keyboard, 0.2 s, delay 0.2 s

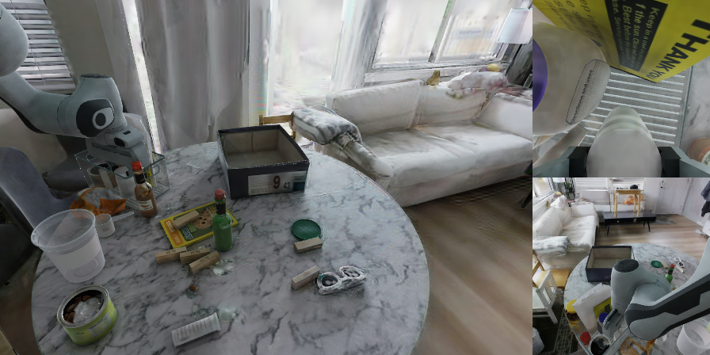R -429 470 715, -2 100 0, 94 2 -35, 46. Camera 568, 2 56 83, 100 -3 0

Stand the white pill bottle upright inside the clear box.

> z13
